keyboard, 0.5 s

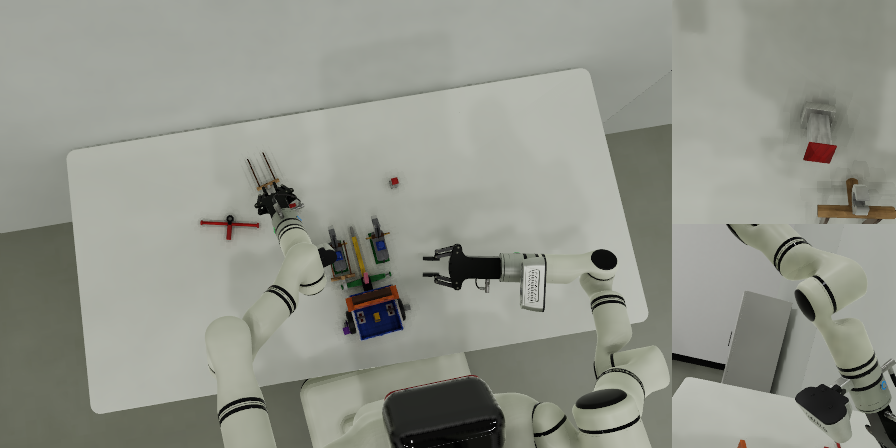R 176 1224 115, -99 11 3, 0 -26 97, 25. L -154 1322 292, -29 72 63, -91 0 -42, 18. Camera 1385, -1 99 16, 100 1 0

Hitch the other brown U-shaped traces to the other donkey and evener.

L> d3 f18 s6
